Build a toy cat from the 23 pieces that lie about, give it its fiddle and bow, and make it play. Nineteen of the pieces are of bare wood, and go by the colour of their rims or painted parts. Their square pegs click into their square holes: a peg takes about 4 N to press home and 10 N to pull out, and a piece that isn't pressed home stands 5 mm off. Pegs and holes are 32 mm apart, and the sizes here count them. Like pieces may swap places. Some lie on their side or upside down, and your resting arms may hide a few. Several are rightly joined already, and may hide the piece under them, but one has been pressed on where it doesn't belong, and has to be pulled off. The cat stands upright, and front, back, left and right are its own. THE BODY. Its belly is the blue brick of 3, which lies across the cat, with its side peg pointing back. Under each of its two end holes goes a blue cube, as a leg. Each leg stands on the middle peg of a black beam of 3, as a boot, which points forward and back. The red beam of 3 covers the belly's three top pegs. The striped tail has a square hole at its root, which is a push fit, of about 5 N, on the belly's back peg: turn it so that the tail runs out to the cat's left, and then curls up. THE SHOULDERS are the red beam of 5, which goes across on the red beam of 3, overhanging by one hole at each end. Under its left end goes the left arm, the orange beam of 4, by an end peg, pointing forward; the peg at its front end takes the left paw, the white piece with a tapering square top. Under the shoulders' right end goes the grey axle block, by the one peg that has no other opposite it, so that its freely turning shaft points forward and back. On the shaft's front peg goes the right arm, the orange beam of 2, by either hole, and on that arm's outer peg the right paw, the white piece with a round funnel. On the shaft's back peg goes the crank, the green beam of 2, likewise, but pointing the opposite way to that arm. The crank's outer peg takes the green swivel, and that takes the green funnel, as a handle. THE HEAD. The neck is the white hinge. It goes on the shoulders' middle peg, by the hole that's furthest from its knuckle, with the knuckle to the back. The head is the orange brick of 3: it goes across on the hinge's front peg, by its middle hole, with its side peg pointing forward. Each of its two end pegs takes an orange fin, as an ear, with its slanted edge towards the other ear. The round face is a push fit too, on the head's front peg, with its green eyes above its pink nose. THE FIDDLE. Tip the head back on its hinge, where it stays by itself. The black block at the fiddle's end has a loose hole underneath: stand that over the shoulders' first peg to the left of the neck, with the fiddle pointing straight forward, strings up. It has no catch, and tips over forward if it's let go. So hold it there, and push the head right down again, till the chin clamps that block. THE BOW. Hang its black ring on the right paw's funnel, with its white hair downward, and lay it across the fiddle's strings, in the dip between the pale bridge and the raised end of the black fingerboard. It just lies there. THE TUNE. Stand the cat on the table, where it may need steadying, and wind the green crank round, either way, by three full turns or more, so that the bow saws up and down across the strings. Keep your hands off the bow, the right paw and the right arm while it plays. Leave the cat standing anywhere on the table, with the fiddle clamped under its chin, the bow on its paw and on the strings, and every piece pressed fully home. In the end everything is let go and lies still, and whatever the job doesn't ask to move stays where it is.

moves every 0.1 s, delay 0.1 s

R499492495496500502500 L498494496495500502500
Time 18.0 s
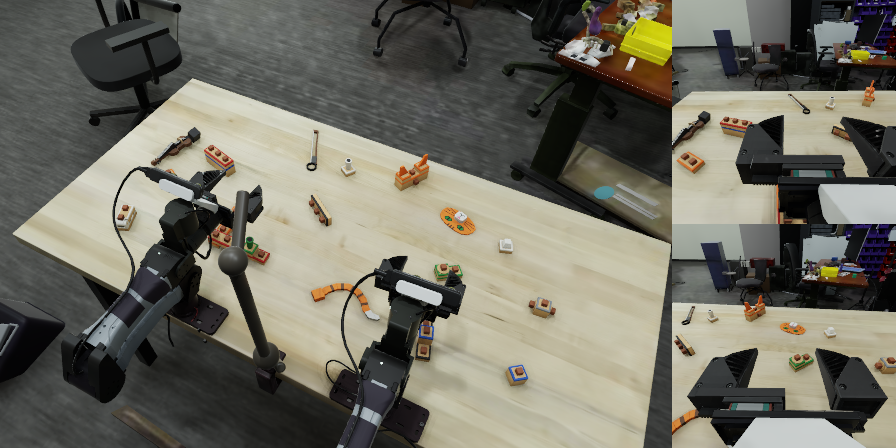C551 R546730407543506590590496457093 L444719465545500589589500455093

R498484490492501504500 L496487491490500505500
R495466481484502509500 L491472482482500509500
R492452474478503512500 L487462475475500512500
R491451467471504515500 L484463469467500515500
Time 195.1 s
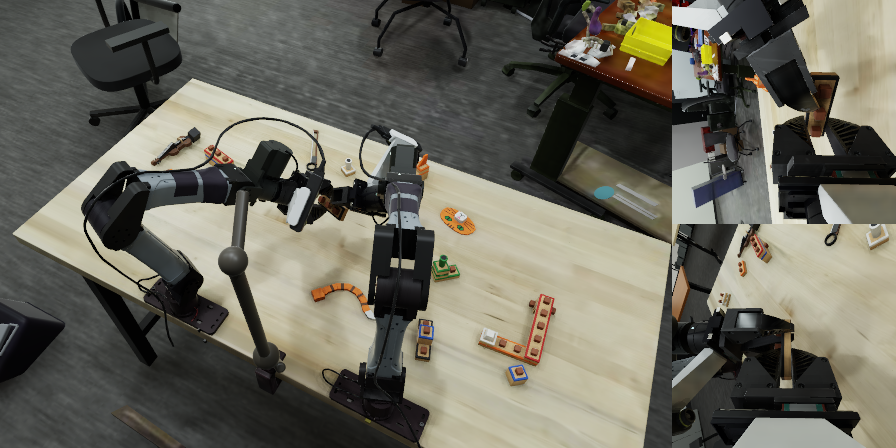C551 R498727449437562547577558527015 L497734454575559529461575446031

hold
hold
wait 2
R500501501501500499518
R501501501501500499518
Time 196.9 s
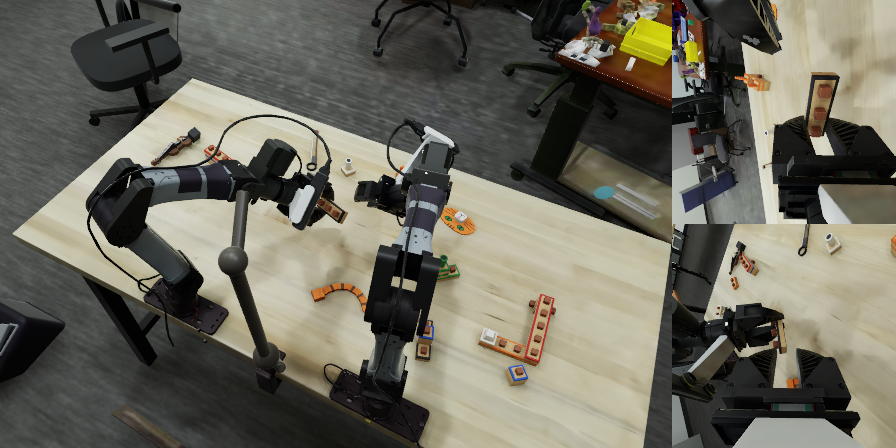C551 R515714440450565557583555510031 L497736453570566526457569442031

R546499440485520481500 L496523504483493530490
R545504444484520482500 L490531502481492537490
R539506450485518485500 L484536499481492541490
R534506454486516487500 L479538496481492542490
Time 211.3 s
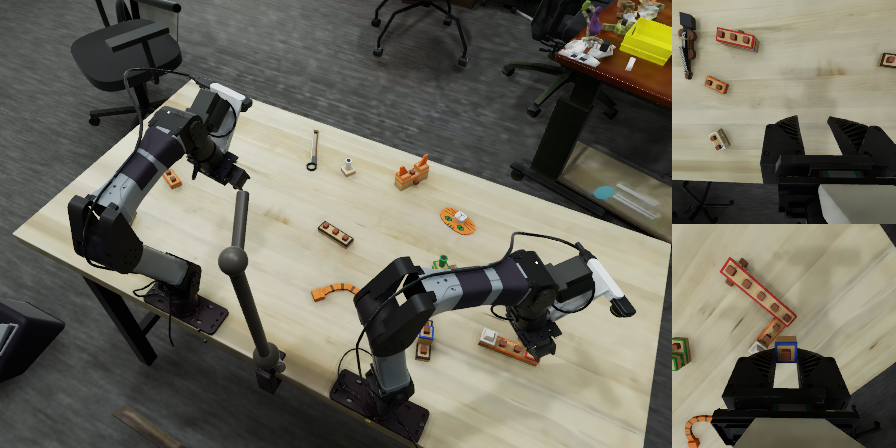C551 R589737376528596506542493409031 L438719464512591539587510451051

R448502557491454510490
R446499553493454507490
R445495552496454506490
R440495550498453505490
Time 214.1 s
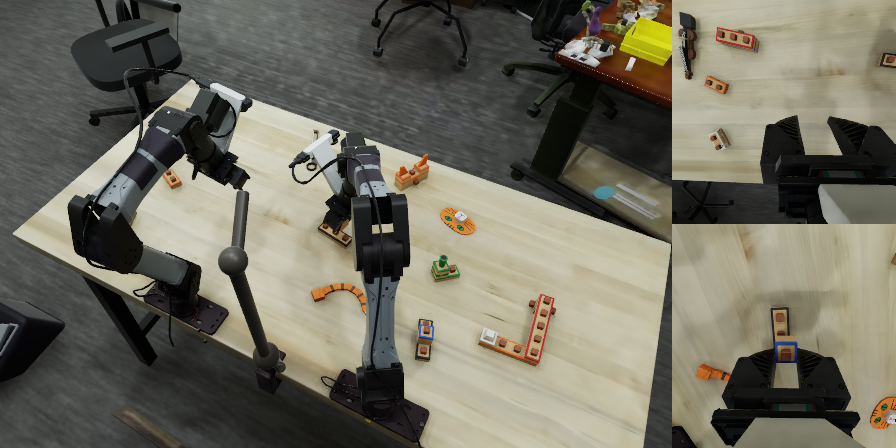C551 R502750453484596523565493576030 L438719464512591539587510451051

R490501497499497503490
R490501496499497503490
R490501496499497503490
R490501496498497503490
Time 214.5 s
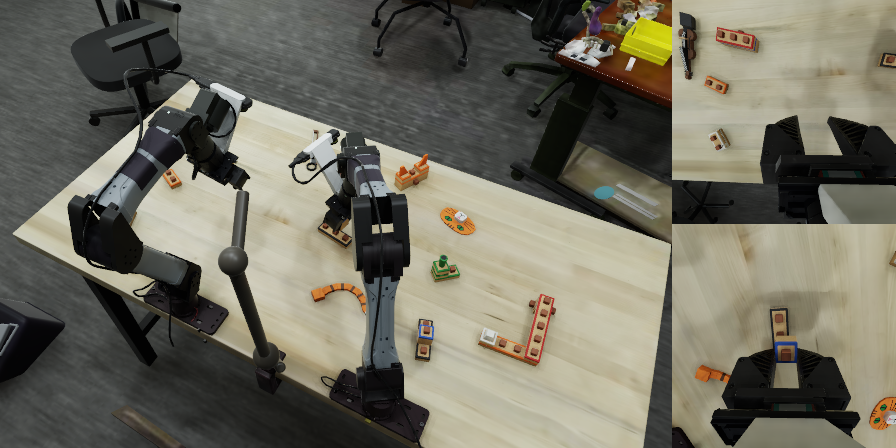C551 R502751454484596523565493576030 L438719464512591539587510451051

R490500496498497503490
R490500496498497503490
R490500496498497503490
R490500496498497503490
R491500496499497503490
R493499497499497502490
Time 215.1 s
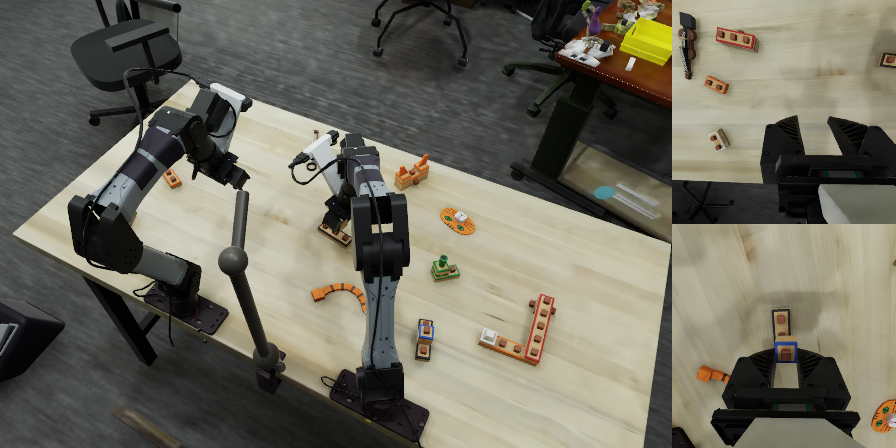C551 R501751453482596522564495577030 L438719464512591539587510451051

R496498499
R498498499
R498498499
R498497500
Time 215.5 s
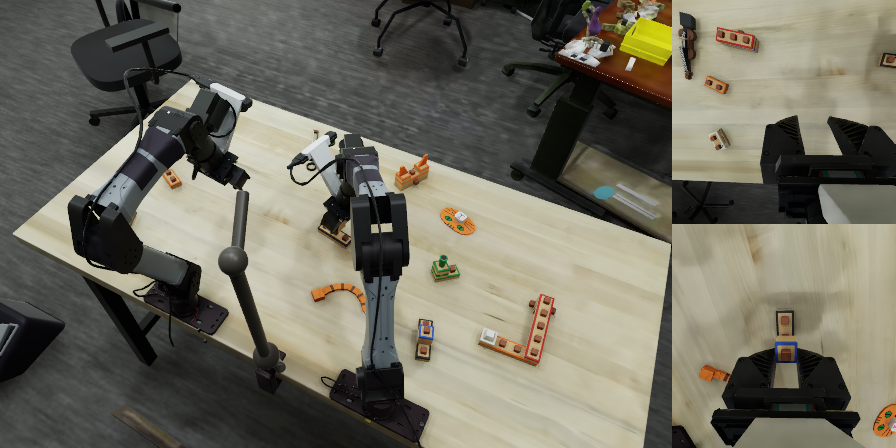C551 R500751452481596521563495578030 L438719464512591539587510451051

R498497500
R498497500
R498497500
R498497501
R499497501
R499498501
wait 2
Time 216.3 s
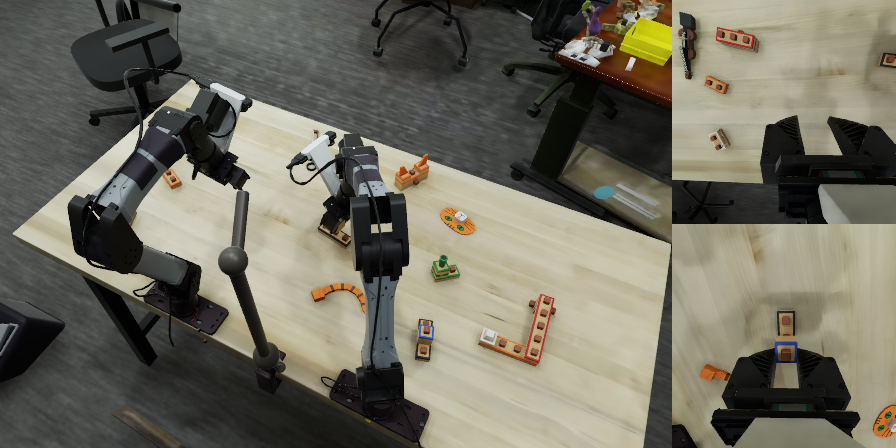C551 R500751452481596521562496578030 L438719464512591539587510451051

R499500501
R499502501
R499504501
R499505501
R499507502
R499509502501499500490
R499510501
R499511500
R500509500
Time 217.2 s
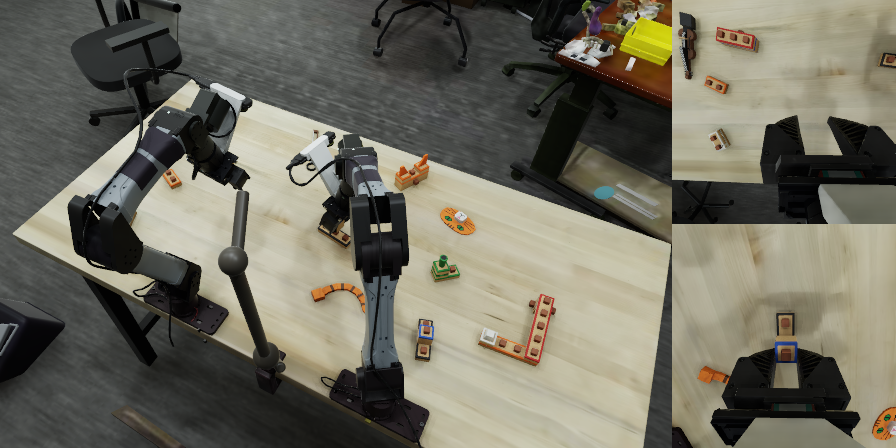C551 R500752453480596522562495578030 L438719464512591539587510451051

R500508500
R500506499
R500506499
R500506498
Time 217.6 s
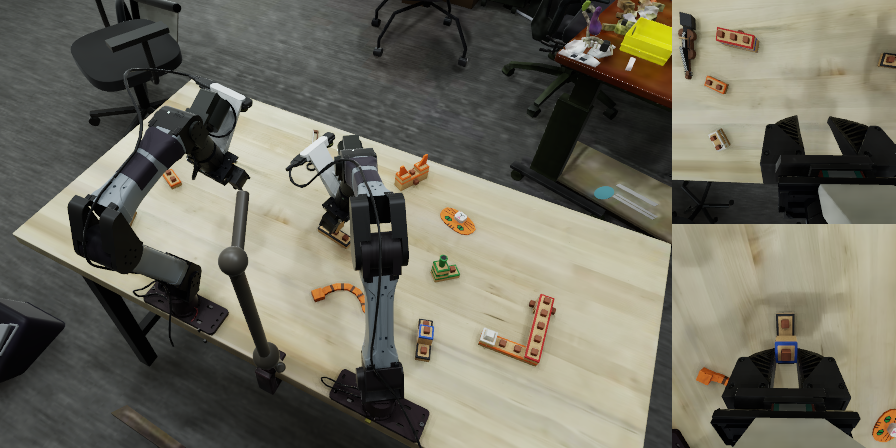C551 R499753453480596522562495579031 L438719464512591539587510451051

R500506498
R501506498
R501506498
R500506498
R500506498
R501506498
R501506498
R500506498
R500506498
R501506498
R501506498
R500506498
R500506498
R501506498
R501506498
R500506498
R500506498
R501506498
R500506498
R500506498
R500506498
R501506498499500501490
R501506498
R501505499
R501505499
R502505499
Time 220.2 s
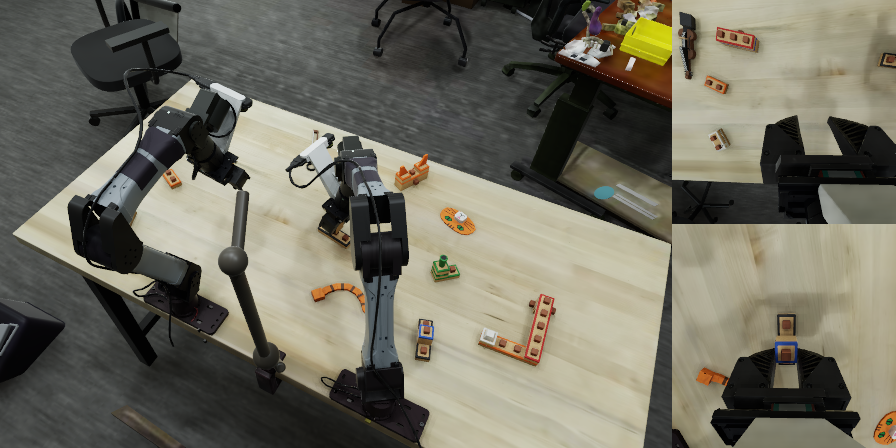C551 R499753453480596521561495579031 L438719464512591539587510451051

R502505499
R502505499
R502504499
R502503500
R502502500
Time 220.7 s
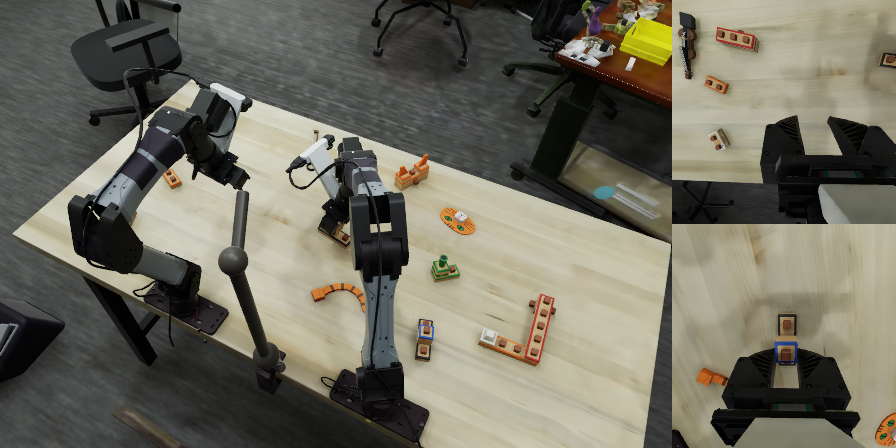C551 R499754453480596521561496579031 L438719464512591539587510451051

R502501501
R502501500
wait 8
R500500501
R501502501
R501503501
R501504501
R501505500
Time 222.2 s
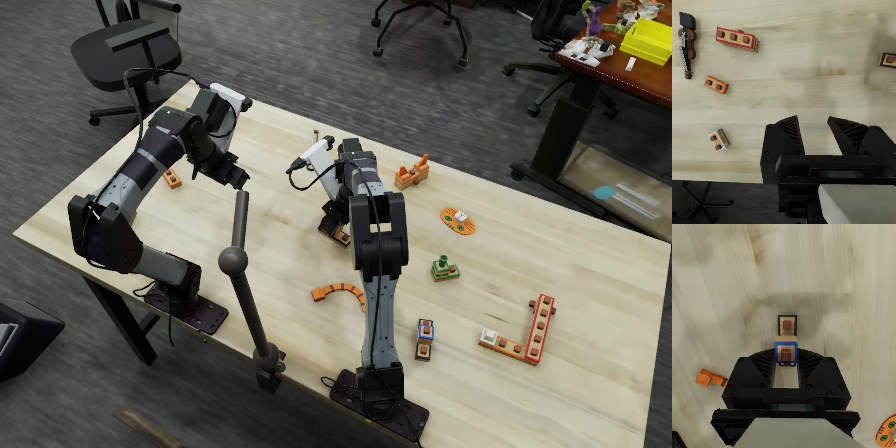C551 R499755453479596521561496579031 L438719464512591539587510451051

R501506500499500500490
R501506500
R501506501498500500490
R502506501
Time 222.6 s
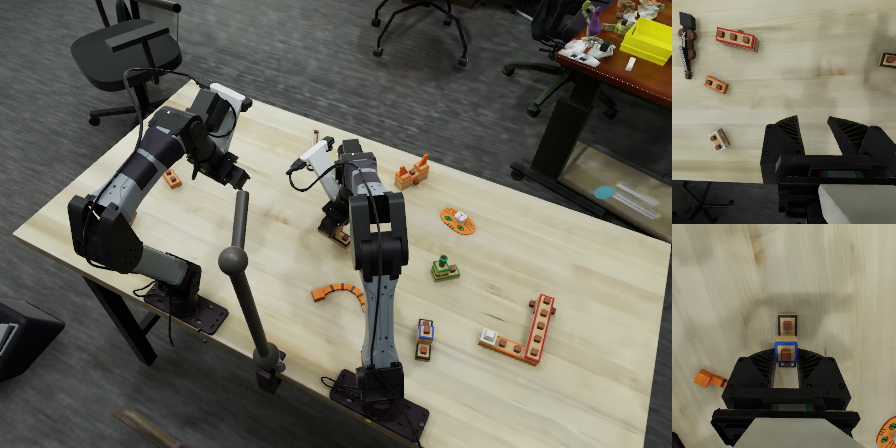C551 R499755453479595521561496579031 L438719464512591539587510451051

R502506501
R502506500
R502506500
R502506500
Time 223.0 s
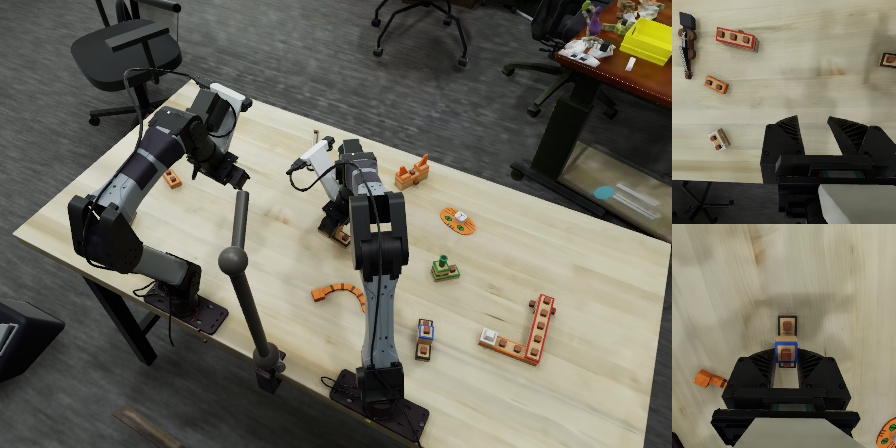C551 R499755453479595521561496579031 L438719464512591539587510451051

R502506500
R502506500
R502506500
R502506499
R502506498
R502506498
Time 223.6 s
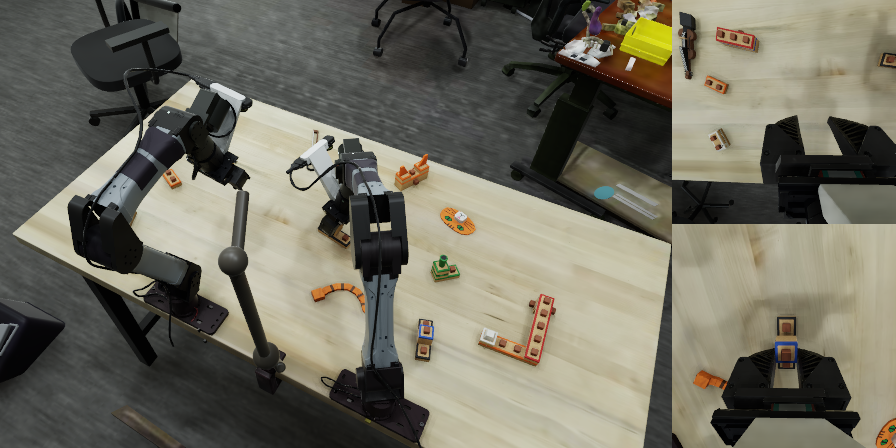C551 R499755453478595521561496579031 L438719464512591539587510451051

R502506498
R502500498
R502494499499500499490
R501488499500500500490
R501483499
R501483501
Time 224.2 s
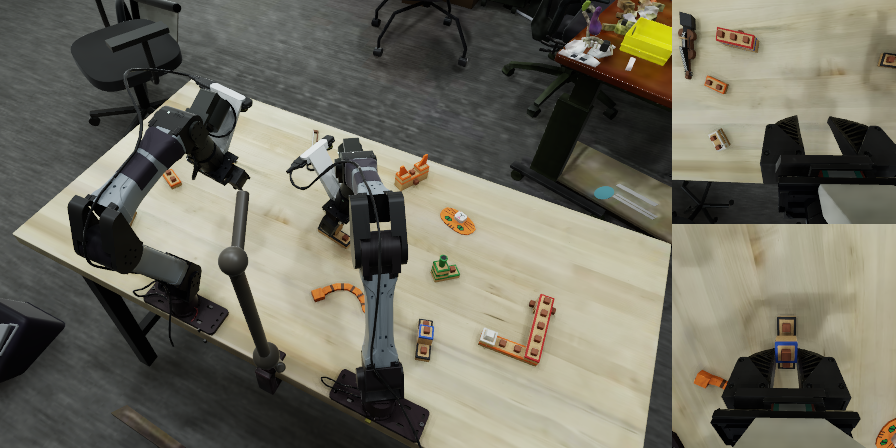C551 R499755453478596520561497579031 L438719464512591539587510451051

R501485502
R501490501
R502494501
R502496500502501499490
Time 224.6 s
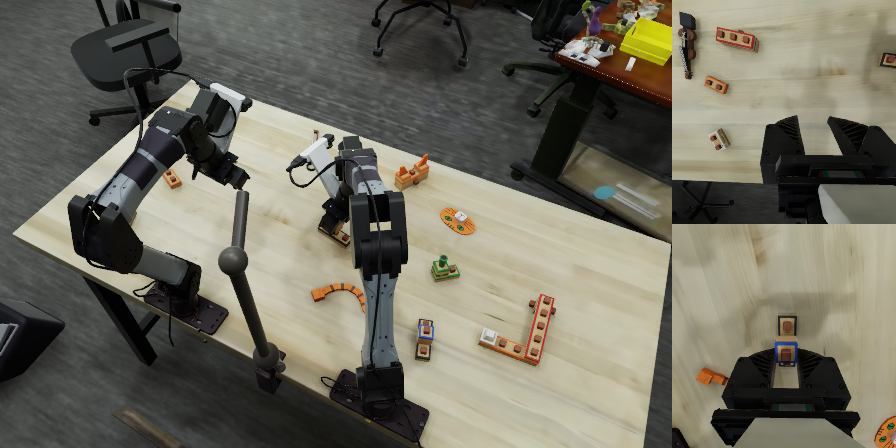C551 R499754453478596520561497580031 L438719464512591539587510451051

R503497499
R503498499
R503497500
R503495502503501499490
R503494502503501499490
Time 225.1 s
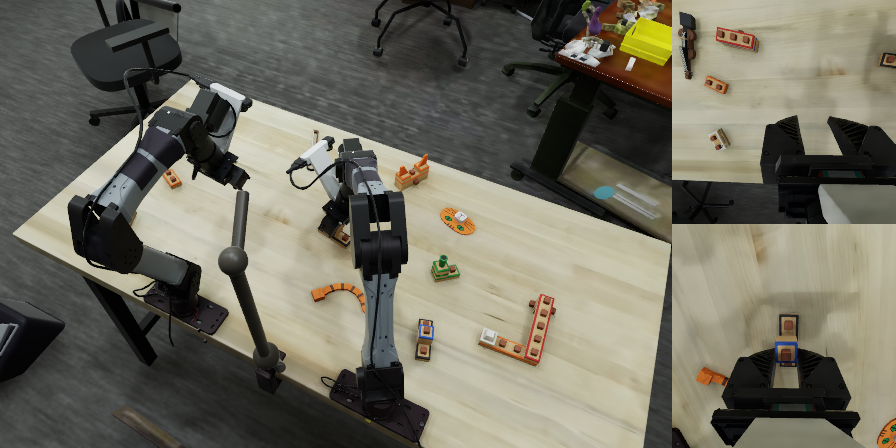C551 R499755452478596519561498580031 L438719464512591539587510451051

R503494501
R503494500
R503494500
R503494500
